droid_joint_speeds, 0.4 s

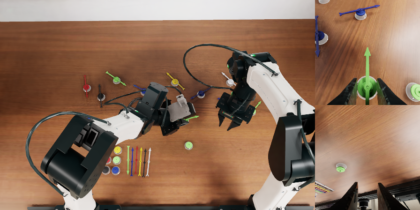R joints 7 108 80 -80 -12 37, 269 -177 108, -32 17 -93, -52 -85 3, 23. L joints -32 108 50 7 32 32, 305 -54 52, 16 -73 -66, -97 -24 3, 22. Camera 9 28 897, 38 1 -92, 0 -100 -1

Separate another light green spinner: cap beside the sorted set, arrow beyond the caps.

[0.25, 0.16, 0.18, 0.08, -0.16, 0.46, 0.75, -0.14, -0.28, -0.35, 0.22, -0.33, -0.37, 1.00]
